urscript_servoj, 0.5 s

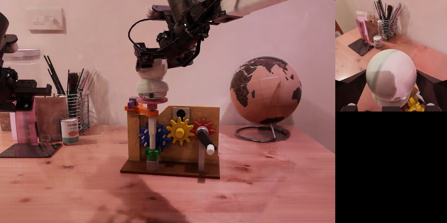R joints 40 100 90 -19 3 0, 410 33 281, 67 53 -52, 62 -78 0, 77. L joints -14 33 35 -36 -12 -8, 240 280 215, 82 0 -57, 0 100 0, 30. Camera -338 -16 350, 97 1 -23, 2 -100 0
servoj([0.7052, 1.7473, 1.5623, -0.3396, 0.0550, -0.0077]) # right
rq_move(32) # right
servoj([-0.2511, 0.5676, 0.6123, -0.6340, -0.2093, -0.1333]) # left
rq_move(169) # left

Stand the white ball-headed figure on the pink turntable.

servoj([0.7069, 1.7462, 1.5702, -0.3255, 0.0628, -0.0012]) # right
rq_move(149) # right
